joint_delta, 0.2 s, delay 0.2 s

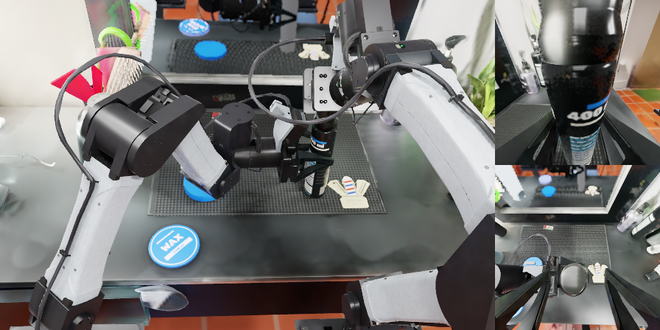R joints 11 66 68 -48 6 7, 316 -186 253, 70 2 -72, 3 -100 -1, 75. L joints -40 127 59 66 47 0, 316 -196 122, 5 -100 -1, -100 -5 2, 51. Camera -253 4 699, 68 -7 -73, -5 -100 5

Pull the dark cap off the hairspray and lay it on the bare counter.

R494503497494500497499 L500492499501498500458
